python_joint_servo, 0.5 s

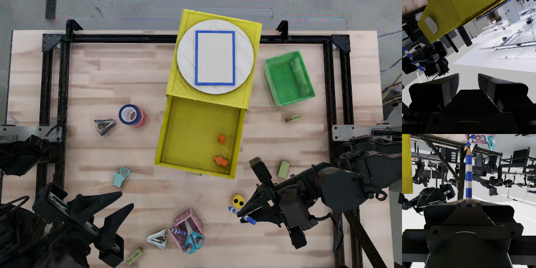R joints 14 69 32 26 -13 -8, -133 -93 231, -46 87 -18, -87 -48 -9, 8. L joints -46 76 42 31 -80 27, -89 140 294, 57 -82 0, 72 49 49, 30. Camera 1 3 699, 8 -2 -100, 0 -100 2
right.servo_j([0.247, 1.211, 0.557, 0.450, -0.235, -0.136])
right.gripper.move(0.008)
left.servo_j([-0.799, 1.331, 0.729, 0.545, -1.396, 0.475])
left.gripper.move(0.030)

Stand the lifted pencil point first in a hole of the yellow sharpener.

right.servo_j([0.362, 1.339, 0.449, 0.443, -0.069, -0.001])
right.gripper.move(0.000)
